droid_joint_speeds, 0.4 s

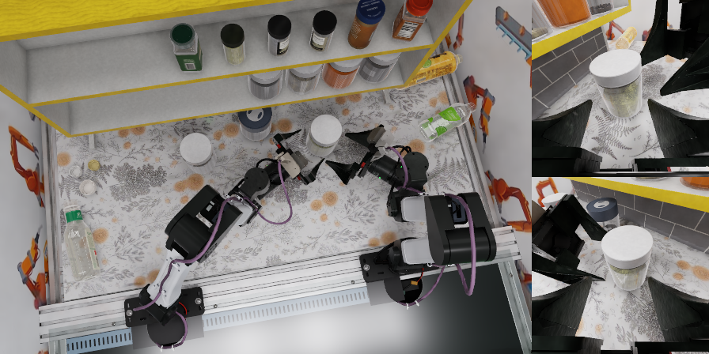R joints -5 90 10 72 -50 1, 307 -206 87, 70 70 -9, 69 -71 -12, 92. L joints -49 130 54 81 12 9, 333 -133 69, 48 -88 7, -86 -48 -15, 94. Camera 36 42 1130, 22 -4 -98, -18 -98 0

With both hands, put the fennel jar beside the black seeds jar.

[0.10, 0.14, 0.08, 0.06, 0.08, 0.01, 0.04, 0.00, 0.09, 0.15, -0.07, -0.01, 0.00, 0.01]
